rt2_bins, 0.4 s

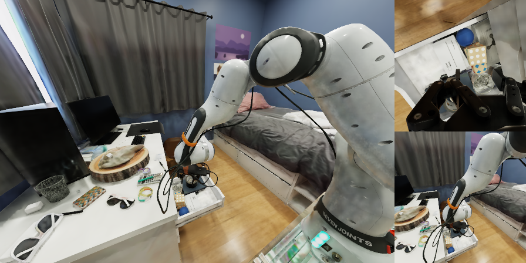R 488 316 -26, 3 17 -98, 43 89 17, 60. Camera 1 476 523, 83 -40 -39, -44 -90 -1

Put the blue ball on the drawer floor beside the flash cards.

0 115 139 90 132 122 166 81
